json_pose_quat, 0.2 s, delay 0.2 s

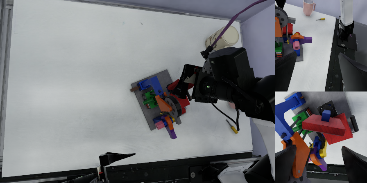R 353 -88 209, 28 11 -95, -9 -99 -14, 81. L 142 108 277, 21 -98 5, -96 -19 19, 76. Camera 297 199 700, 12 -23 -97, -2 -97 23
{"right": {"position": [0.353, -0.088, 0.209], "rotation": [0.061, -0.987, 0.054, -0.137], "gripper": 0.081}, "left": {"position": [0.142, 0.108, 0.277], "rotation": [0.508, 0.575, -0.381, 0.516], "gripper": 0.076}}

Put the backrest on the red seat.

{"right": {"position": [0.372, -0.094, 0.194], "rotation": [0.000, -0.979, 0.097, -0.182], "gripper": 0.082}}
